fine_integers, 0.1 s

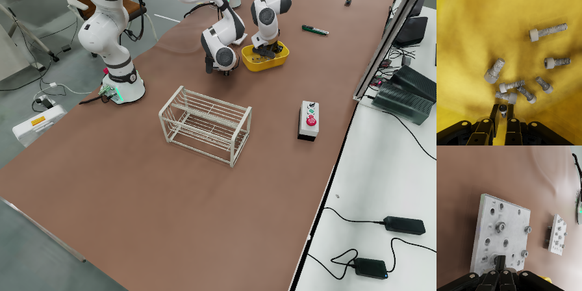R 339 -146 56, -34 69 -64, -28 58 76, 0. L 487 112 19, -1 54 -84, -100 -2 0, 14. Camera 861 -1133 869, -30 51 -81, 87 50 -1
33907,-14586,5583,5993,-26192,-12164,0,48662,11238,1852,-19184,18755,5683,1443

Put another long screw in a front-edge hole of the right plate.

33907,-14586,5583,5975,-26200,-12145,22,48691,10756,1889,-19189,18776,5684,2
